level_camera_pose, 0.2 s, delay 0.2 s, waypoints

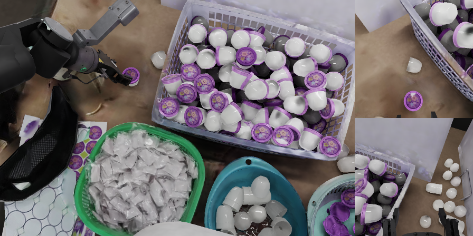R 455 679 265, 0 57 82, 100 -4 3, 70. L -143 789 398, 32 91 27, 65 0 -76, 55. Camera 900, 0 94 33, 100 0 0
R614670316500557582600496503070 L464697350532591527565500424055

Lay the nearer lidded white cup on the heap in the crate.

L464699350532591528565500424055
